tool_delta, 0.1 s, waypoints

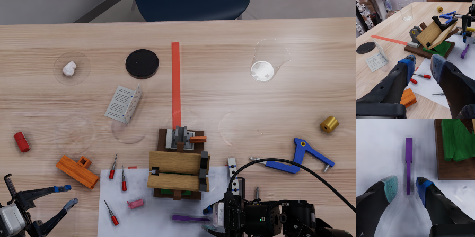R 56 791 56, -80 60 5, 7 1 100, 22. L -192 663 90, 86 11 51, 49 14 -86, 19. Camera 814, 0 94 33, 100 0 0

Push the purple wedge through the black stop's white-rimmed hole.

R501501508499500500499 L500500500499500502501
